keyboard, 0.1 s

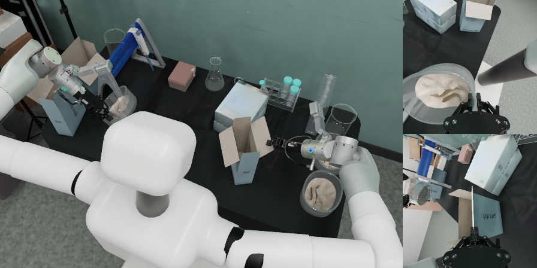R 226 1031 644, -66 57 49, 70 71 10, 1. L -302 992 725, 62 76 -19, 2 -26 -96, 10. Camera 1255, 0 83 55, 100 0 0

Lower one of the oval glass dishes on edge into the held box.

R> x1 L> d15 r17 s3 k2 q2 l3 x10
